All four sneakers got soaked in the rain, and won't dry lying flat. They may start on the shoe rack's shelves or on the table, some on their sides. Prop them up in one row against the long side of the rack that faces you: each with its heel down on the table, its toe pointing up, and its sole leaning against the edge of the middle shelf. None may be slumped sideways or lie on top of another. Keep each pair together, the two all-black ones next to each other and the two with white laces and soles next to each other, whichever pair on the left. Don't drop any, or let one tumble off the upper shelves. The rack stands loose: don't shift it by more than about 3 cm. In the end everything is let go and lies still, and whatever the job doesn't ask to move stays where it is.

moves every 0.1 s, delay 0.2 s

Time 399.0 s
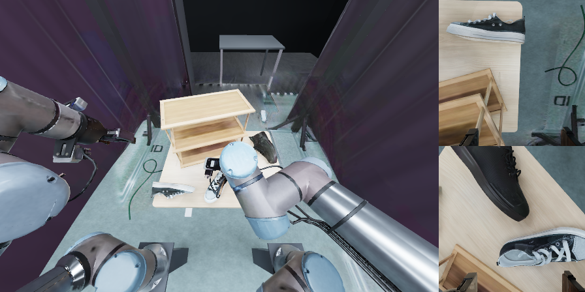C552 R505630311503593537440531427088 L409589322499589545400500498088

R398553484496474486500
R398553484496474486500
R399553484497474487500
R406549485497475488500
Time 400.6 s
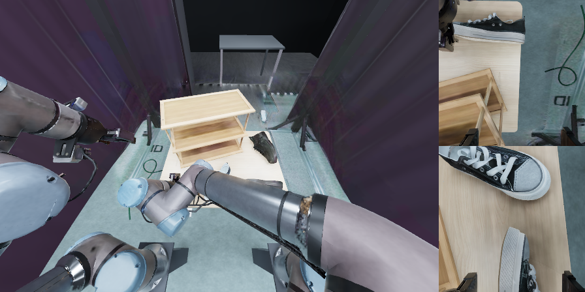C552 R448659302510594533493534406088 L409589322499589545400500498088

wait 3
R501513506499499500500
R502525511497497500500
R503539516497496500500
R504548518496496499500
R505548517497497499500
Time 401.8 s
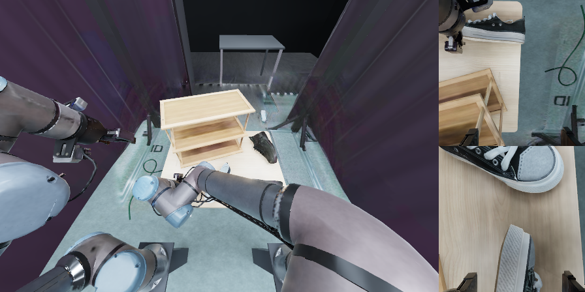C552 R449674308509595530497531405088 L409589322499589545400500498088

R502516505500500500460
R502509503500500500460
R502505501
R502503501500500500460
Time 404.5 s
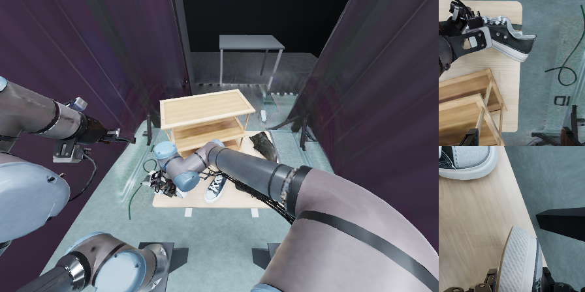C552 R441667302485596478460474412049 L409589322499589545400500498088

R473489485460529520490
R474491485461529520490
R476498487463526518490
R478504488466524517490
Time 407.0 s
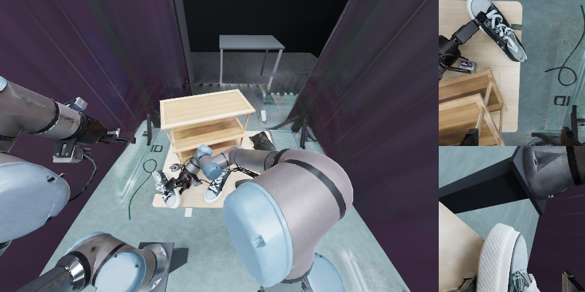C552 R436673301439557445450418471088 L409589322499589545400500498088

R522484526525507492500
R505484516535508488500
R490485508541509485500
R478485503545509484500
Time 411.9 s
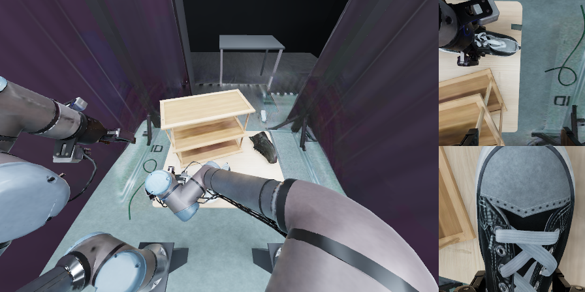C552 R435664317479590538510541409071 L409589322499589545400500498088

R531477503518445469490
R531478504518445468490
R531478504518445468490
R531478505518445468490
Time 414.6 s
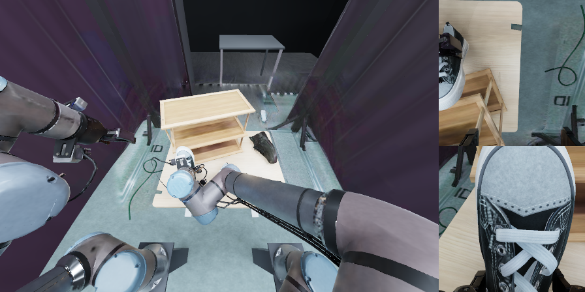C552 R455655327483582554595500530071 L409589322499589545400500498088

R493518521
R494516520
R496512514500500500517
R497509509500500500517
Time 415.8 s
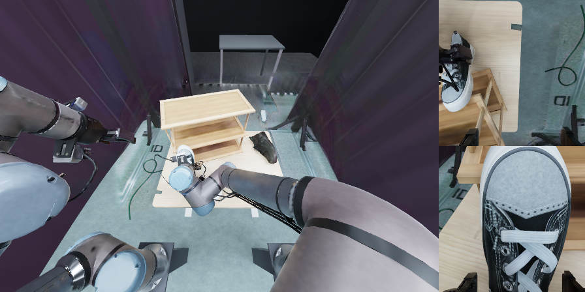C552 R453662334483582554595500530088 L409589322499589545400500498088

hold
R503487491
R506475482
R510459472
R513449464
R531461467496512498500
R548477471491524496500
R564498479487535495500
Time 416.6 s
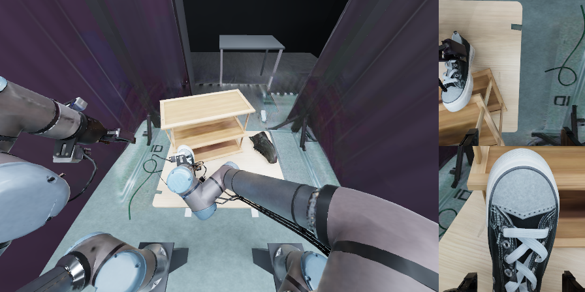C552 R456652328483582554596500529088 L409589322499589545400500498088

R574514486484544495500
R577523490483548495500
R577527492483550495500
R570526493484547495500
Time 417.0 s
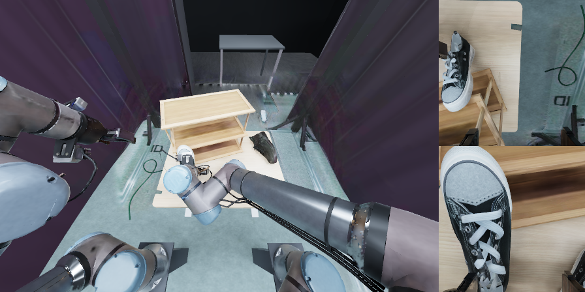C552 R471652323502589546600498500088 L409589322499589545400500498088

R563525493485543496500
R551521494488536496500
R542517495490530497500
R528512496493521498500
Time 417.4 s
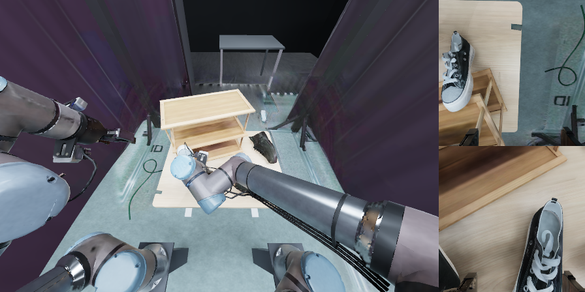C552 R487659322520593530593492463088 L409589322499589545400500498088

R518508498496513499500
R510504499498507499500
R505502499499504500500
R502501500
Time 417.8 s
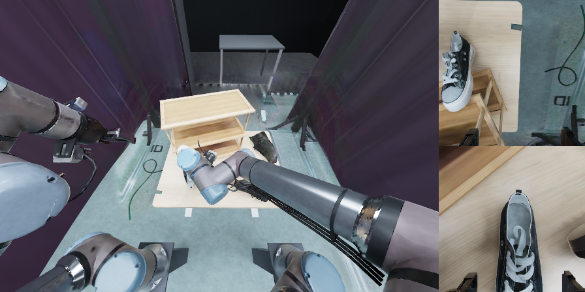C552 R494662321526594521585488449088 L409589322499589545400500498088

hold
hold
hold
hold
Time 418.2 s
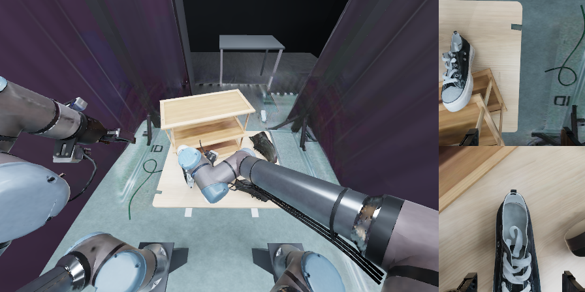C552 R494662321526595520584488447088 L409589322499589545400500498088

hold
R504513503
R507527506
R511541509
R514550510500500499500
R515550509
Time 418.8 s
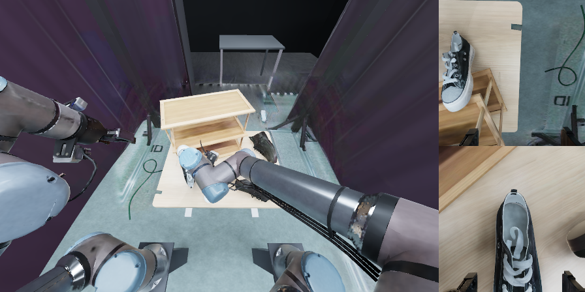C552 R495665322526595520584488447088 L409589322499589545400500498088

R514547509
R513539507
R511533506
R508523504500500500460
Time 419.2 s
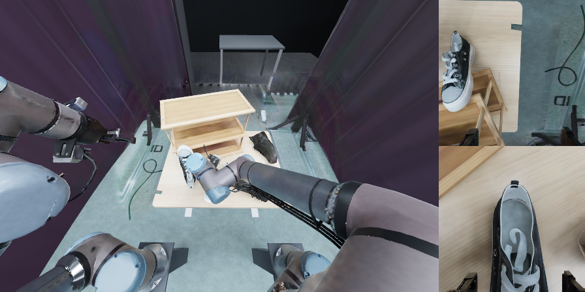C552 R498677324526594520584488447088 L409589322499589545400500498088

R505516502500500500460
R503509501500500500460
R502505500
R501503500500500500460
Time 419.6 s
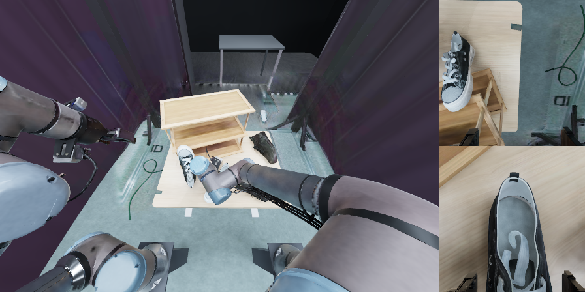C552 R500682325526594520584488447076 L409589322499589545400500498088

R501502499499500499460
R501502499499500499460
R501501499499500499460
hold
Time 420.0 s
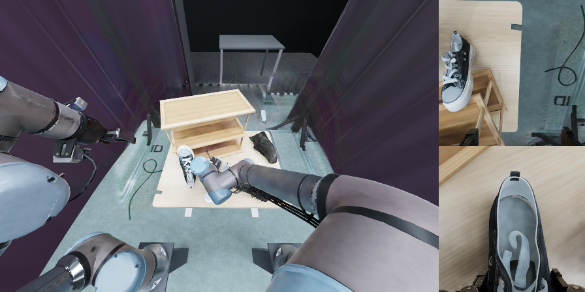C552 R500683326526594520584488447068 L409589322499589545400500498088

hold
hold
hold
R501501499
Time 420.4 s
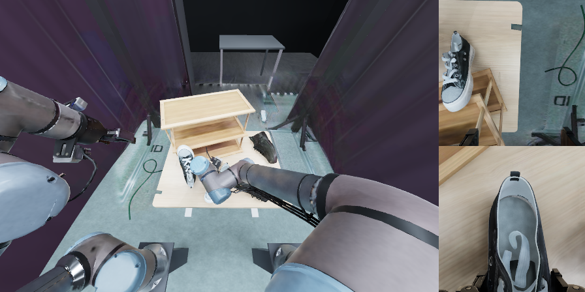C552 R500683326527594519584487447068 L409589322499589545400500498088

R501501499
R501501499
R501484499500503502490
R500467499501506504490
R498459498502518513490
R495453500504529522490
R493458499505539529490
R492463499505545533490
R490468498505548536490
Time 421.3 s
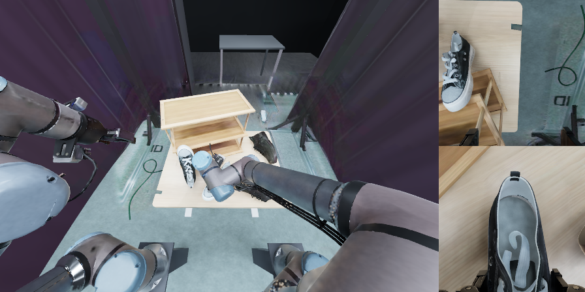C552 R500673325518597517575498433068 L409589322499589545400500498088

R489471499506550537490
R487473500506551537490
R486474501506551537490
R484475502505552536490
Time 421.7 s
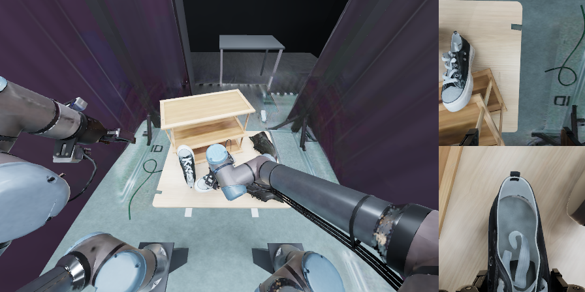C552 R497666325496598519539519410068 L409589322499589545400500498088

R482475502505552536490
R481476502504552537490
R481476503504552537490
R481476503504552537490
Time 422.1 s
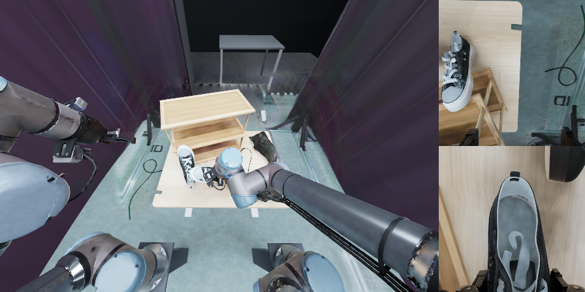C552 R493661325478593529490528404068 L409589322499589545400500498088

R481476503504551537490
R480477504504551537490
R480478504504550537490
R480486510504546534490
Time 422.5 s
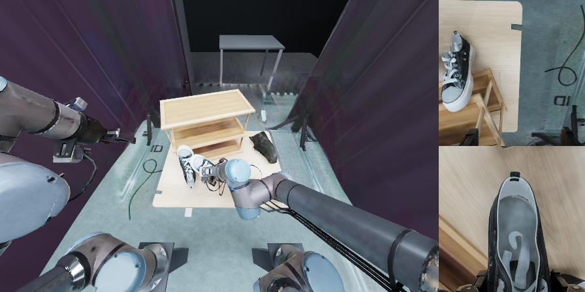C552 R489655326467583545443521420068 L409589322499589545400500498088

R480492515503543532490
R482502520503532524490
R484510525502523518490
R488510520501514511490
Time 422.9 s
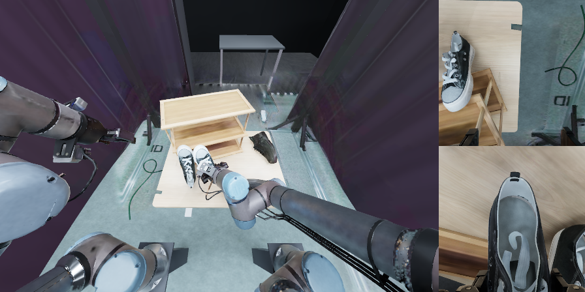C552 R484653329466572561414503449068 L409589322499589545400500498088

R492507515501507506490
R495504508501504503490
R497501504
R498500502
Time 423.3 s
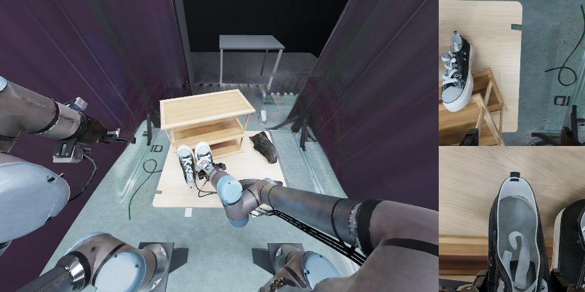C552 R482655334467568565409495459068 L409589322499589545400500498088

R499499501
hold
hold
hold
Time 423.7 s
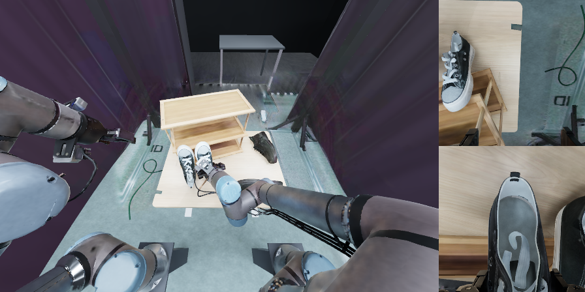C552 R481655334467568566409495460068 L409589322499589545400500498088

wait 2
R497507509
R494515518
R492520524
R492523527
R494518521499499500520
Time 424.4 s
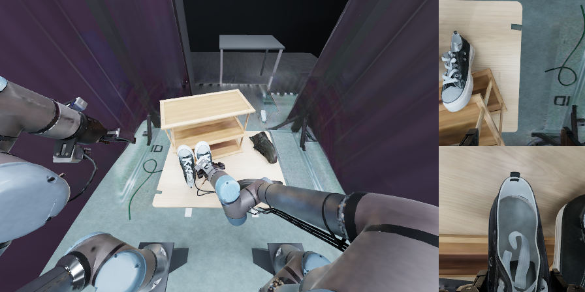C552 R480657337467568566409495460068 L409589322499589545400500498088

R496513515499499500520
R498508508500500500520
R499505504500500500520
R500503502500500500519
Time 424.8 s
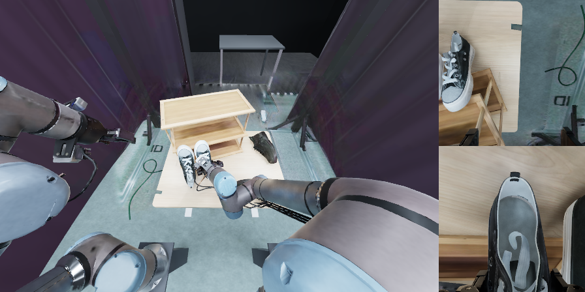C552 R479661341467568566409495459069 L409589322499589545400500498088

R500502501
hold
hold
hold
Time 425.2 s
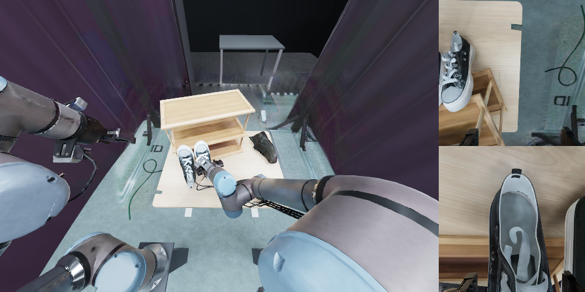C552 R479662342467568565409495459088 L409589322499589545400500498088

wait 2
R506489489
R511477478
R520464464500499499500
R527455454499498498500
R544461450496487490500
R560471450492477482500
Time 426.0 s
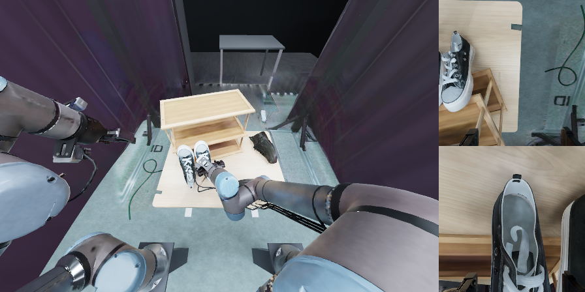C552 R482656337467568565409495459088 L409589322499589545400500498088

R572486455489467474500
R579498459487460470500
R583506462485456467500
R584510465484454466500
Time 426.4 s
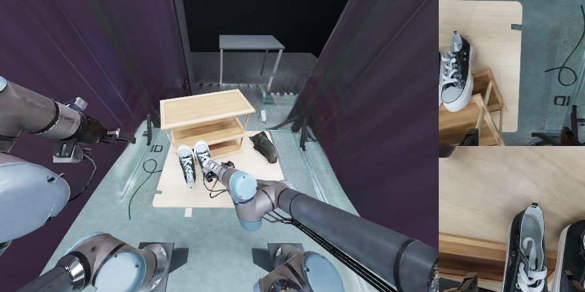C552 R496649326468578554419506442088 L409589322499589545400500498088

R584512467484453466500
R584511469484453466500
R578511472485456468500
R573510474486459470500
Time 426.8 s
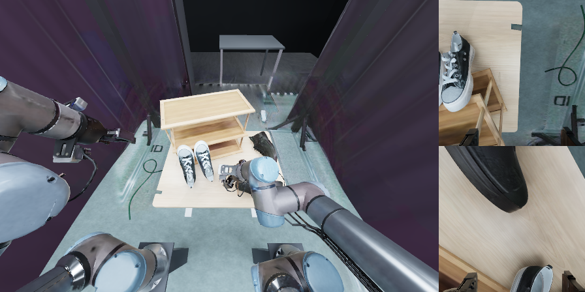C552 R517652318476592531451516415088 L409589322499589545400500498088

R561508479488466475500
R551506483490471479500
R535504488493480485500
R523502493496488491500
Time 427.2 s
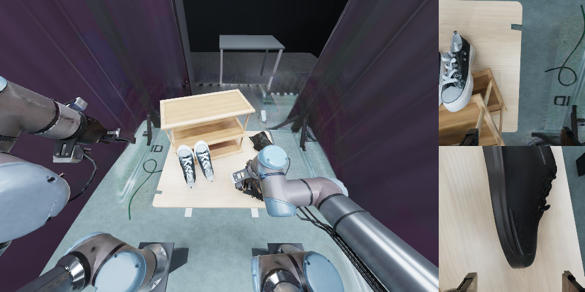C552 R533655312492599515485514402088 L409589322499589545400500498088

R513501496498493495500
R507500498499497497500
R503499500
hold
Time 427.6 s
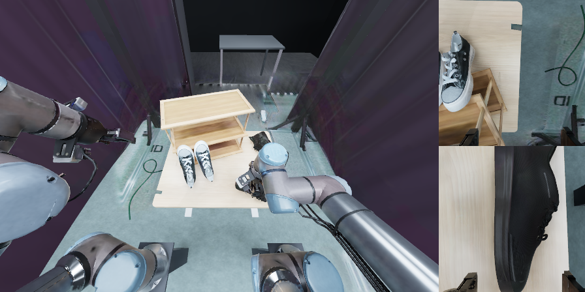C552 R539656310498599511496511401088 L409589322499589545400500498088

hold
hold
hold
hold
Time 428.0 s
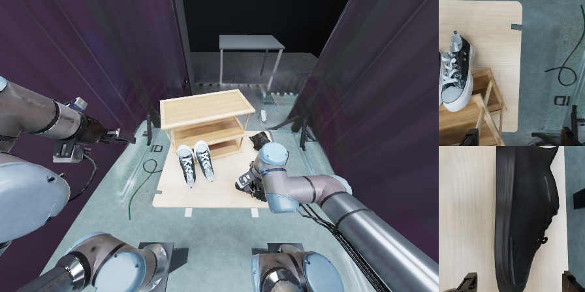C552 R539655311499599511496511401088 L409589322499589545400500498088

hold
R500515502501501500500
R500529504
R501543506502501499500
R501553506
R501552506
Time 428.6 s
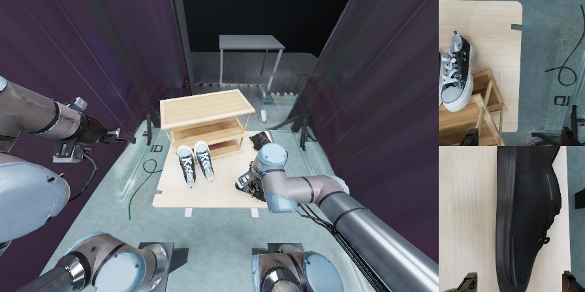C552 R539659312499599512496512401088 L409589322499589545400500498088

R501549505
R501541504
R501535503
R501525501500500499460
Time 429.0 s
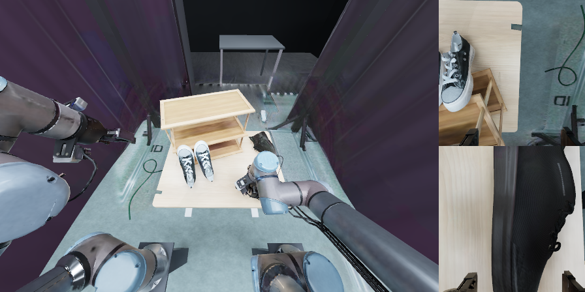C552 R539671313500599513496513401088 L409589322499589545400500498088

R501516500500500499460
R500510500500500499460
R500505499
R500503499500500500460
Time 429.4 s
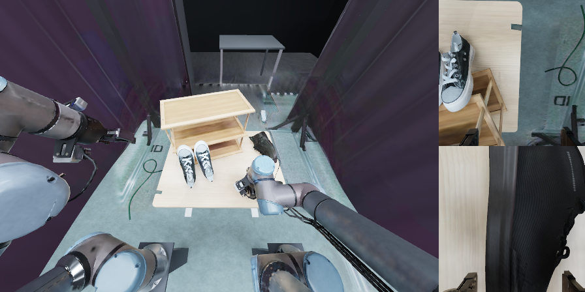C552 R539677314501599513496513401076 L409589322499589545400500498088

R500500497500500500460
R500500497500500500460
R500500497500500500460
R500500497
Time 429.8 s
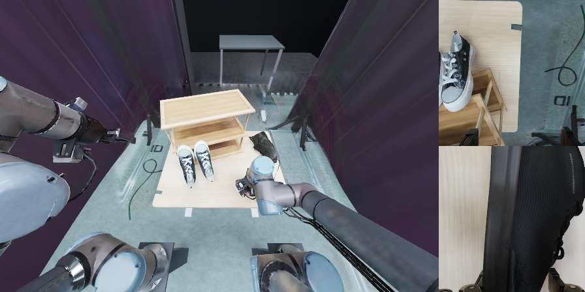C552 R539677314501599513496513401064 L409589322499589545400500498088

hold
hold
hold
hold
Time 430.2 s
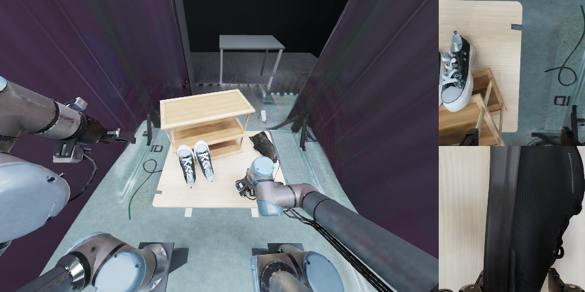C552 R539677313501599513496513401063 L409589322499589545400500498088

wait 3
R500483501497501501490
R499466501495502502490
R497462503483507505490
R494462506473511509490
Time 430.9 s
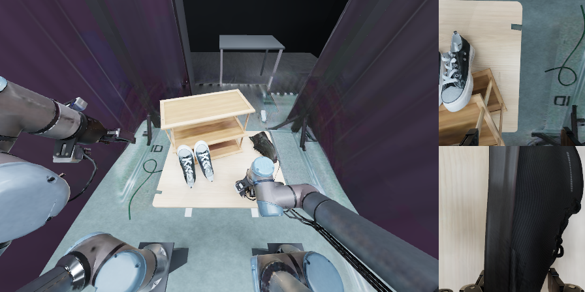C552 R539675313501599511495511401062 L409589322499589545400500498088

R492469506464515512460
R491476506458517514460
R491481506454519515460
R490484507453520515490
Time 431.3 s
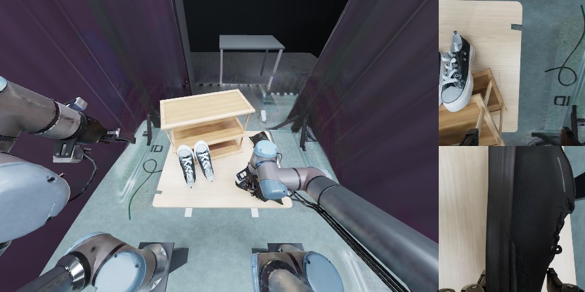C552 R538667314493599488486488402061 L409589322499589545400500498088

R490486508452520515490
R490487509451520515490
R490491509454519513490
R491496509456518512490
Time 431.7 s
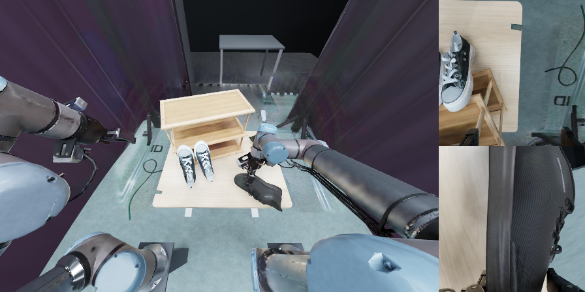C552 R535664315477585453476448418061 L409589322499589545400500498088

R493510508467514509490
R495523506476510506490
R497529505485506504490
R498531503492504502490
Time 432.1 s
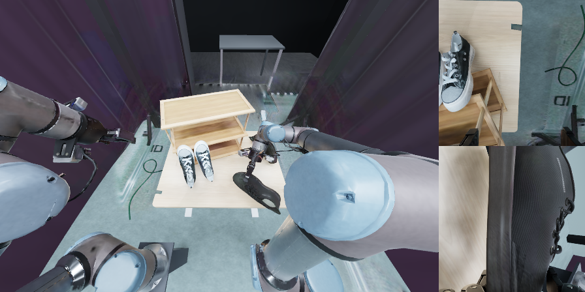C552 R533664316462563432472422444060 L409589322499589545400500498088

R499524502496502501527
R500517502498501501527
R500510501499501500528
R500505501500500500528
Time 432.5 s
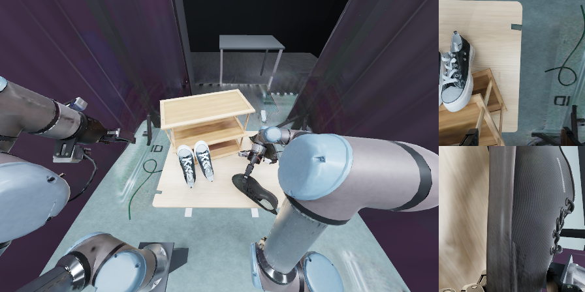C552 R533671317459558429472418450060 L409589322499589545400500498088

R500503501500500500526
R500502501500500500510
hold
hold
